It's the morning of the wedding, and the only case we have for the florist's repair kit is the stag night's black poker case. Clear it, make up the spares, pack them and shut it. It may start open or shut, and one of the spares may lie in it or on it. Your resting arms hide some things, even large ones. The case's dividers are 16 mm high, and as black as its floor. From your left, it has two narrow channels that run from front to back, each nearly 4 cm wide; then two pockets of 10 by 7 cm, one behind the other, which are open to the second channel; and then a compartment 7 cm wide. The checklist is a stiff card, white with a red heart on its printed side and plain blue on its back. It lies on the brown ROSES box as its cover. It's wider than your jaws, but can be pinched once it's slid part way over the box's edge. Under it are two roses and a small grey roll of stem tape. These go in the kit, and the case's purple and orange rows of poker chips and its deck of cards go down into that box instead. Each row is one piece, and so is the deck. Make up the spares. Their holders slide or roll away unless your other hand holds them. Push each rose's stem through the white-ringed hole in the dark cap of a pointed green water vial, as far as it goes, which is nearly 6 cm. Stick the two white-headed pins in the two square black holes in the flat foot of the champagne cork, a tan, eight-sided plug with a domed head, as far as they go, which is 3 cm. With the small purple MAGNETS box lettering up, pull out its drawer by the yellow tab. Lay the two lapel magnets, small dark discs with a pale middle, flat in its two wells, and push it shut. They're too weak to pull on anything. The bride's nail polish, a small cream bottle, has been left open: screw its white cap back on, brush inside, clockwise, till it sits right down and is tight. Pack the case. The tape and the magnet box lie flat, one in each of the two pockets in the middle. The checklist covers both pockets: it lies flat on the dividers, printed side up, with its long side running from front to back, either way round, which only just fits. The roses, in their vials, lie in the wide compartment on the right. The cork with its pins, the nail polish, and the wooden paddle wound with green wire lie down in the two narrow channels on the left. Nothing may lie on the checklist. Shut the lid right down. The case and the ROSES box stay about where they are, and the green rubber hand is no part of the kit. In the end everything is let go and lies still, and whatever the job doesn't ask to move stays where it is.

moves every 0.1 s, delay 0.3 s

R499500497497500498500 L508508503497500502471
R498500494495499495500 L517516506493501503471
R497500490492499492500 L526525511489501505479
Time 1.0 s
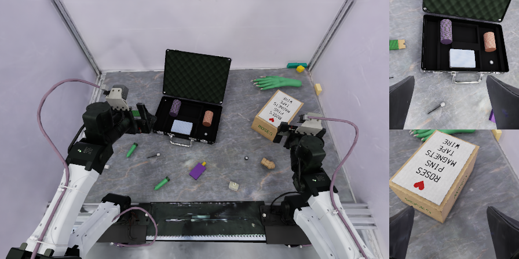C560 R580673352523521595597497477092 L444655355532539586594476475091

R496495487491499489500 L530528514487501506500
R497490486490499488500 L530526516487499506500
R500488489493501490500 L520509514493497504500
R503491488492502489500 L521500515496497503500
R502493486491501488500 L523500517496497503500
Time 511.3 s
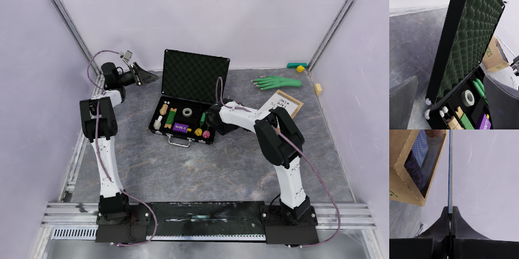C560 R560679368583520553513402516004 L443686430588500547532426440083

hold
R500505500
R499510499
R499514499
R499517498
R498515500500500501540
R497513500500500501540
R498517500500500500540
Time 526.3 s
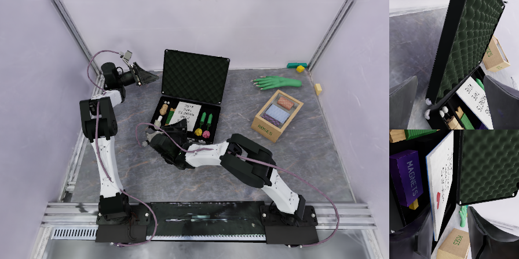C560 R475697371494534594507406534044 L443686430588500547532426440083

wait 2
R500502501497501501500
R500504501494501502500
R500508501487501503500
R498509502481501506500
R498508503480502506500
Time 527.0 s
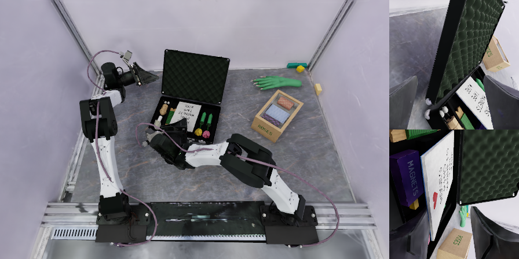C560 R475698371494535593506407535049 L443686430588500547532426440083

R501509502482503506500
R502508496486502503500
R502506491490501501500
R499500487493501501500
R496492485495501502500
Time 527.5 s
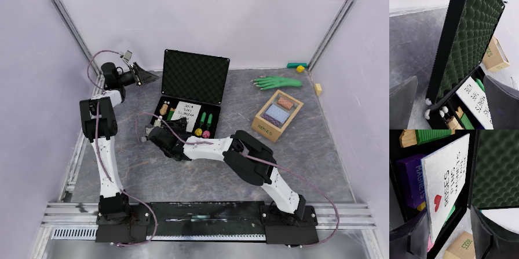C560 R474700372493551586511415551049 L443686430588500547532426440083

R494483482496501503500
R491476477497501504500
R488462467498500504500
R487447460499501505500
R496445454499501505500
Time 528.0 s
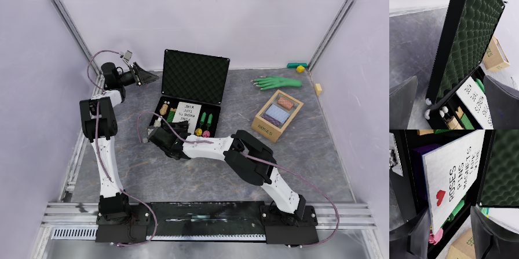C560 R476702368495557582509418557049 L443686430588500547532426440083

R506445452501502505500
R517450461502503505500
R529462466503504504500
R537475466502505502500
R541483464502504501500
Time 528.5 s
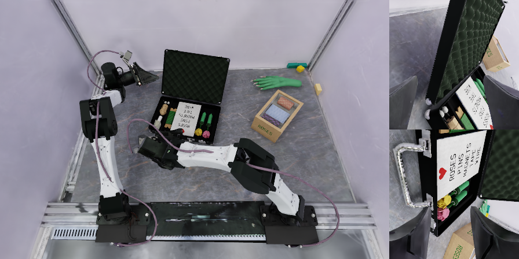C560 R471691353491559580510420560049 L443686430588500547532426440083

R529483472502504501500
R527481474503503503500
R524480477504504504500
R528483477504504503500
R524481478504503503500
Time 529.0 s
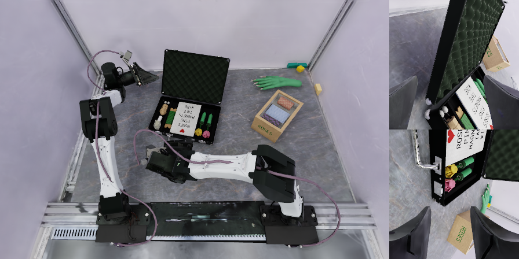C560 R481689341492560580509421561049 L443686430588500547532426440083

R521481482503503503500
R519482488503503503500
R517483490503503502500
R516484492504503502500
R515485491504503502500
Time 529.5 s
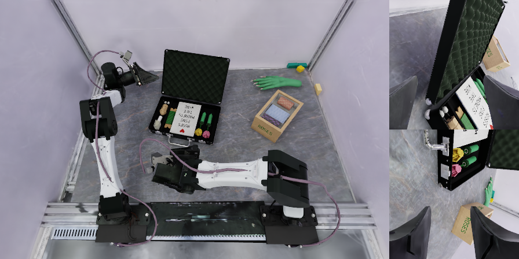C560 R487689334492560580510421560049 L443686430588500547532426440083

R515485491504503502500
R515484491503503502500
R515483491503502502500
R514484493503502502500
R513484495504502501500
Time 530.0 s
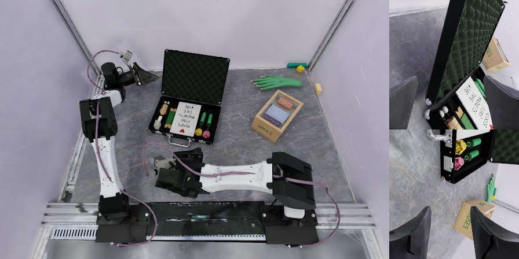C560 R490689331492560580511421560049 L443686430588500547532426440083

R510485498504502501500
R510485499504502501500
R509486499503502501500
R509486499503502501500
R507486499503502501500
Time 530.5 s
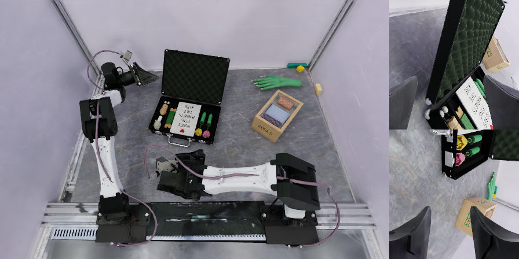C560 R491688329492560580511421560049 L443686430588500547532426440083

R505490499
R503496500
hold
hold
hold
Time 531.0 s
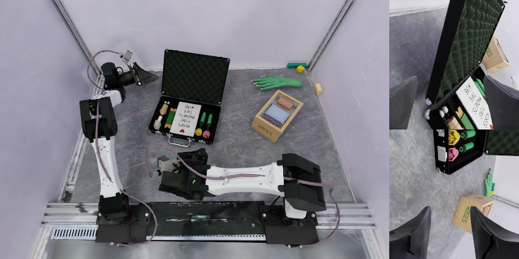C560 R493684329493557582513419557049 L443686430588500547532426440083

R499502500
R499502500
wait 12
L509500503
L518500506501500501500
L531500511
L542500516502499502500
L537500515
L538504519
L534510522498497500500
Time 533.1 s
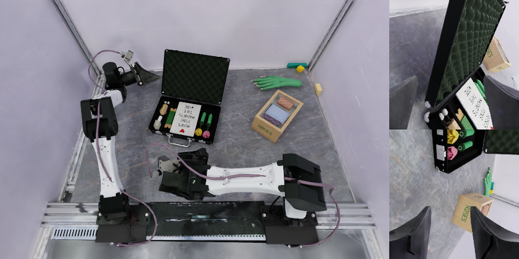C560 R493684329493557582513419557049 L448685431589500546532427439083

L531513523498497501500
L528514521497497501500
L522513510498498502500
L514511504500498503500
L506509499502498504500
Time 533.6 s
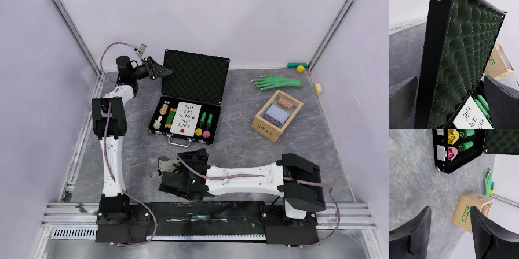C560 R493684329493557582513419557049 L461682437589499546533431436083

L501507496503498505500
L501503492504498505500
L501492491506499505500
L501481490512500506494
L500475490516502508494
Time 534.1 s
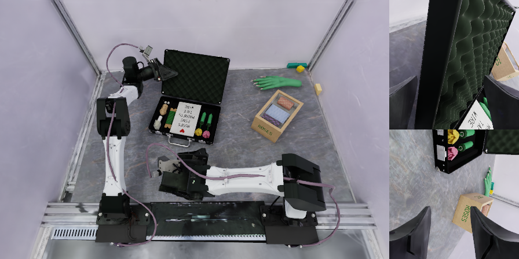C560 R493684329493557582513419557049 L464688436589503546536432436083

L500477487521504511495
L500480485524506513500
L499479482526509514495
L499476479527511514495
L498472476529514513492
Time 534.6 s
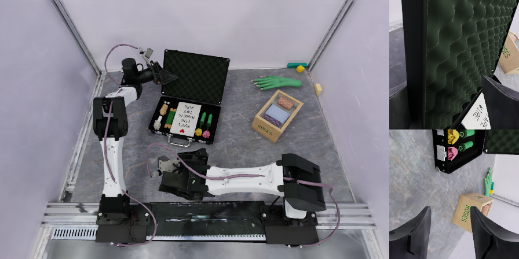C560 R493684329493557582513419557049 L463687433588505546542445427078

L499468472531516513494
L498466470532518512500
L498466468533519512500
L498466467534519511495
L497466466535519511495
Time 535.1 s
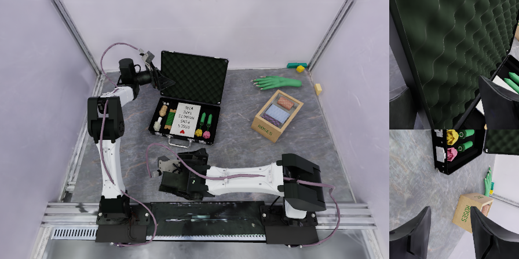C560 R493684329493557582513419557049 L460687427590511541543471414070

L497467464535518510492
L498468463534518510494
L499474460533517509500
L500479459532516509500
L500488458530515508495
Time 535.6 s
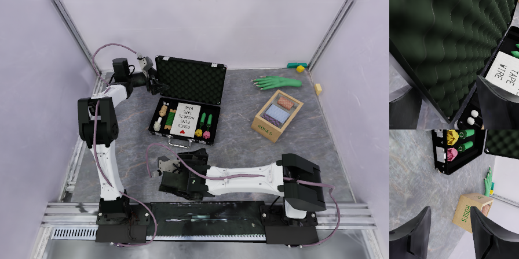C560 R493685329493557582513419557049 L455682420593515534533508406061

L500493459530514508495
L500498461529514508492
L501502461529514507495
L501506462528513507492
L501510462527512507494
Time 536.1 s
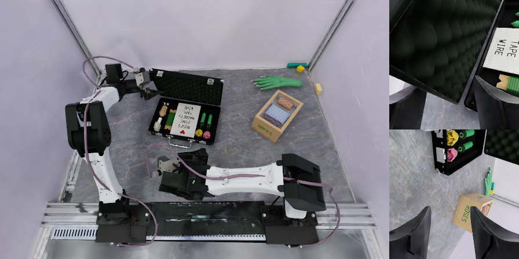C560 R493685329493557582513419557049 L451680409593519531520546413055

L503513465526509507491
L504515469525506507495
L504515476525501507495
L503513485527497508500
L501508493527493511500
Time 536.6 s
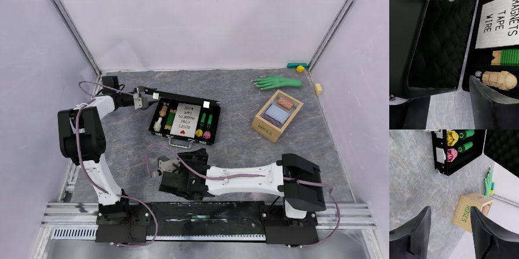C560 R493685329493557582513419557049 L447685398592523531505572431043

L499504499527491512500
L499503502526489513500
L500505502525489514500
L502510500522490513500
L503513500519490513500
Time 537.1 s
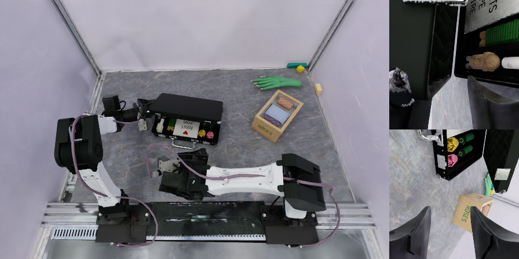C560 R493685329493557582513419557049 L445692392586524545500589454042

L503513500516492511500
L503516500513493510500
L503517500509496508500
L504518499506498506500
L505514500503500504500
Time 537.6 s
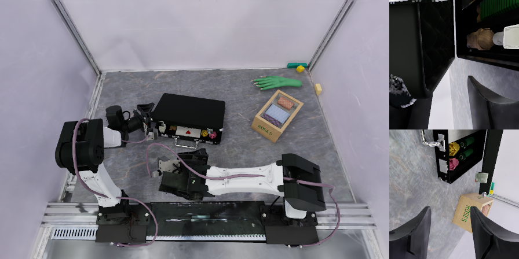C560 R493685329493557582513419557049 L443695390576524561490596474041

L506512500
L504511498
L502511496
L498510491
L493509488
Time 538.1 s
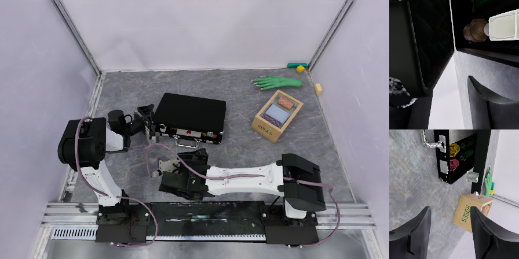C560 R493685329493557582513419557049 L443697390573524564486597481041

L489506485
L487501484
L486497481
L487498478498503498500
L487497476497504498500
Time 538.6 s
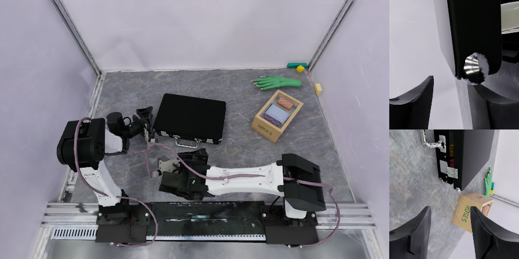C560 R493685329493557582513419557049 L439698387572525565484597480041

L487496475496504497500
L489488476494504496500
L491482476492504494500
L494473477486503490500
L496466479481502486500
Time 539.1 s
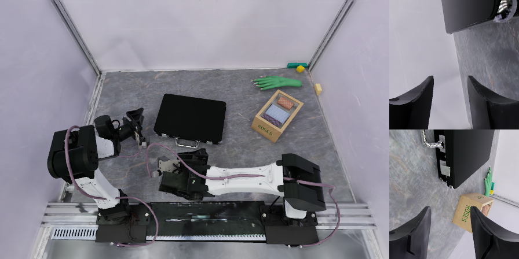C560 R493685329493557582513419557049 L431692382570523567484597483041

L498470484480502485500
L500475488480501484500
L503495490481502486500
L505508491483502488500
L505509495488502491500
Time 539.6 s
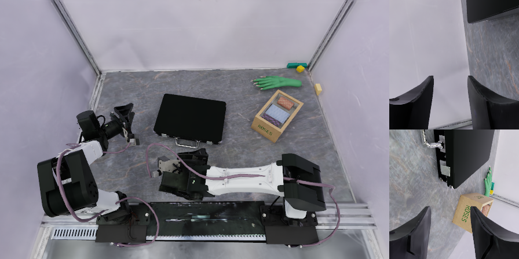C560 R493685329493557582513419557049 L426675377571523567490597478041

L504505497491502493500
L503502498493502494500
L503501499494502494500
L502500500496502495500
L502500500497501496500
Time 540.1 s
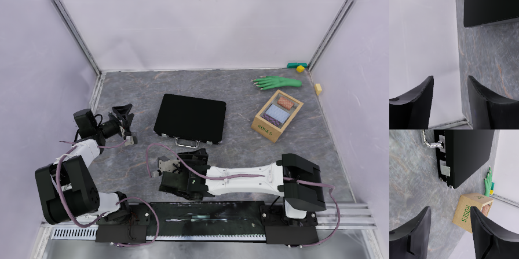C560 R493685329493557582513419557049 L427677375572526564496594467041

L501502500498501498500
L501502500
L500502501
hold
hold
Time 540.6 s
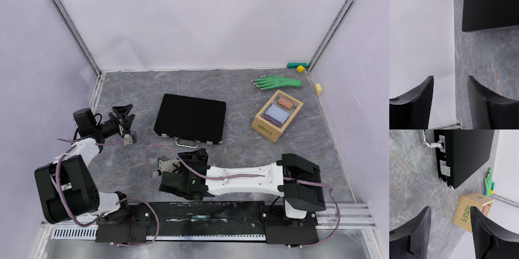C560 R493685329493557582513419557049 L428677375574525562500593464041

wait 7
R506500494
R512500488
R523500489496499504500
R533499491493498507500
R536494508488497513500
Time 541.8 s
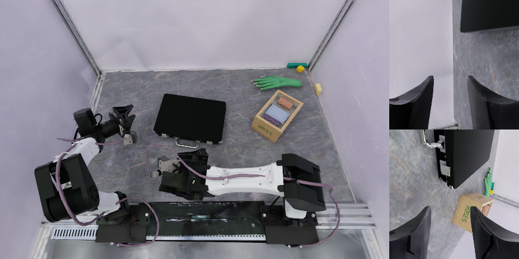C560 R493685329493557582513419557049 L428677375574525562500593463041

R527490522484495519500
R514493523487496516500
R510499524486493515500
R507504522485489515500
R506506516487490512500
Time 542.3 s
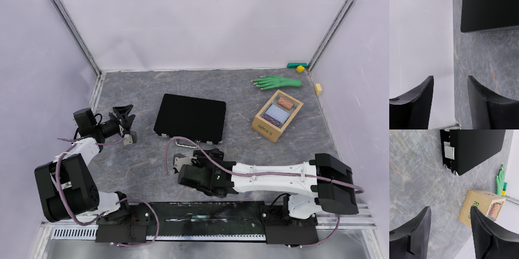C560 R508684333487566574522429567049 L428677375574525562499593464041

R510500522486490515500
R506497523486488518500
R502500515488488514500
R507499519487489516500
R504498519486487517500
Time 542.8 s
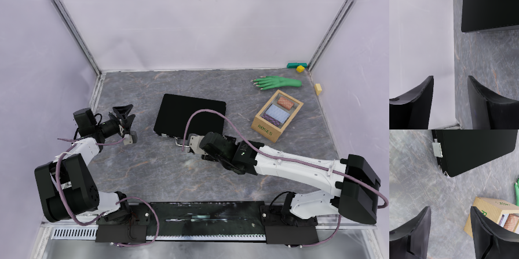C560 R514685342474575561527445579049 L427677375574525562499593464041

R500497514488488516500
R505494521488489517500
R500492522487486519500
R496491517489487516500
R503493521488488517500
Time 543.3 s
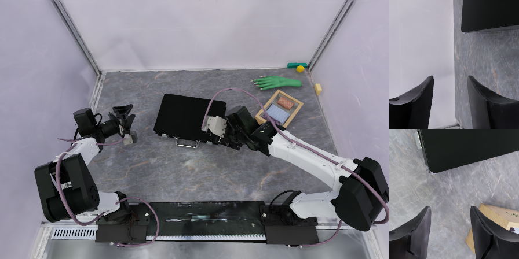C560 R523687351462579548532463587049 L427677375574525562499593464041

R504494519486486518500
R499494513488487516500
R504496518487489516500
R502499514486487517500
R495510515488488516500
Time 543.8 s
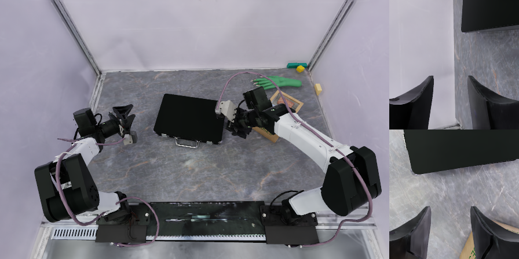C560 R529687364446578533532483593049 L427677375574525562499593464041

R494524515491491514500
R488526504494492511500
R481525503498492510500
R481523505500494508500
R483524505501495507500
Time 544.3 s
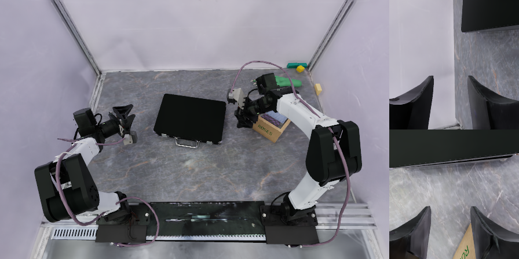C560 R532695371437575518527500596049 L427677375574525562499593464041

R484523503500496506500
R484520501500496506500
R485512499501496506500
R486510498500496506500
R487509497500497506500
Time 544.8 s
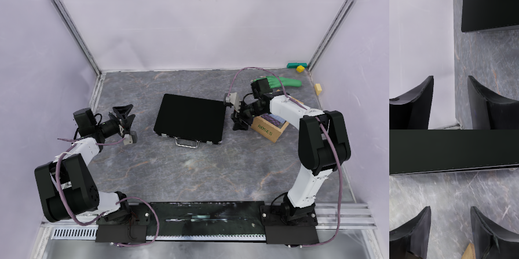C560 R530704374435574517525501597049 L427677375574525562499593464041

R487509496499497505500
R487510495498497505500
R487510495498497505500
R488511495498497505500
R489508494498498505500
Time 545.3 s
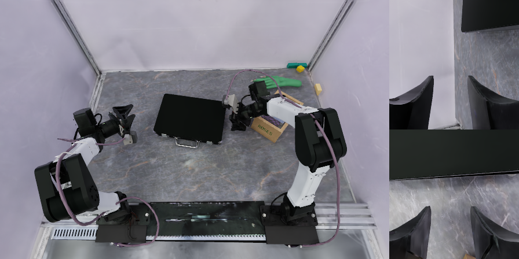C560 R528707376434573518524498597049 L427677375574525562499593464041

R490505493498498505500
R490503492497498505500
R490501492497498505500
R491501492497498505500
R491501491497498505500
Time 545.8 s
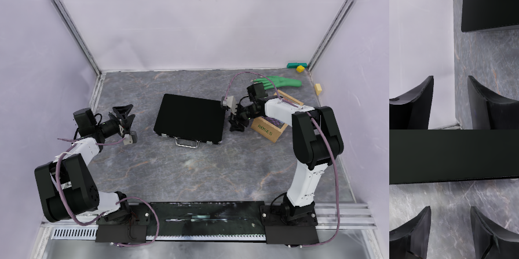C560 R528709377434573518524498597049 L427677375574525562499593464041

R491502492497498504500
R494502493497498503500
R496500497
hold
hold
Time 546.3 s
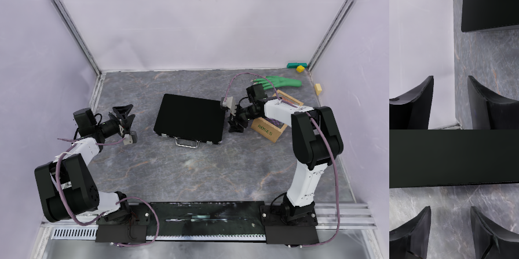C560 R525710375431571515522501597049 L427677375574525562499593464041

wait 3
R498499502
R495499502
R490499503
R485499505
R484497507
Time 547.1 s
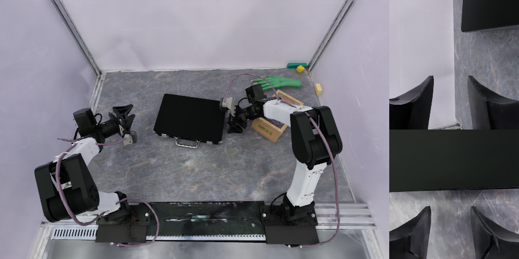C560 R525710374430570514522502598049 L427677375574525562499593464041

R486496511503501499500
R488495513504502499500
R489495514504502499500
R487495515505502499500
R484493515505501500500
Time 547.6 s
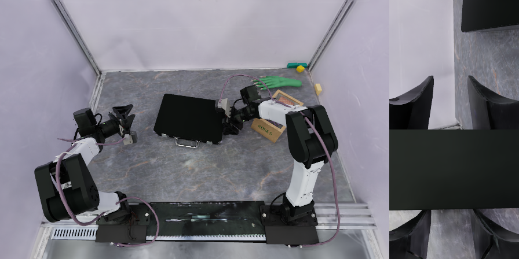C560 R520711373430570511521506598049 L427677375574525562499593464041

R483492515506500501500
R483491515506500501500
R487489514507500502500
R491487514507500502500
R496480511507499502500
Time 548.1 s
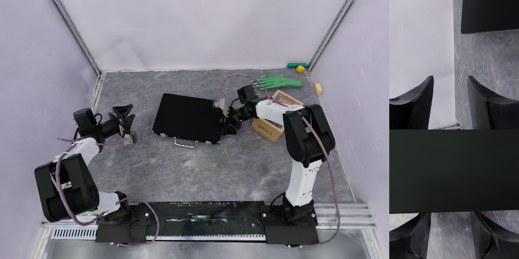C560 R518712373432572511523507597049 L427677375574525562499593464041

R500473508507499502500
R501455500507499502500
R502438491507499502500
R501420484508499502500
R500413480507499502500
R499428480505499501500
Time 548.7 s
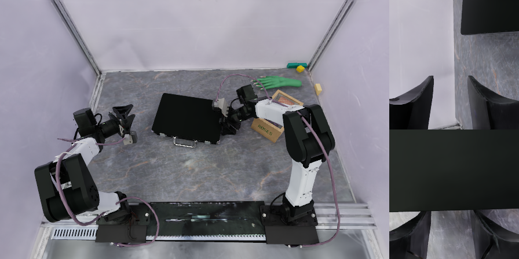C560 R519709371432572510523508597049 L427677375574525562499593464041

R500447481
R502471485
R502485490
R501488496
R500486500503501500500
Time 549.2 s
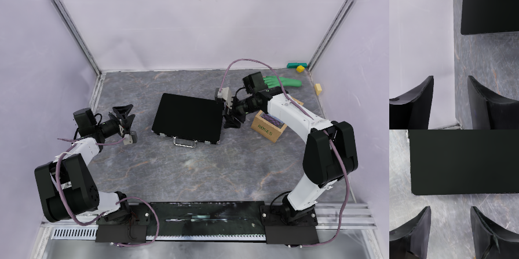C560 R518686366430570514521502598049 L427677375574525562499593464041

R500486502504501500500
R500485502504501500500
R500486503505501500500
R500488503504501500500
R501493503503501500500
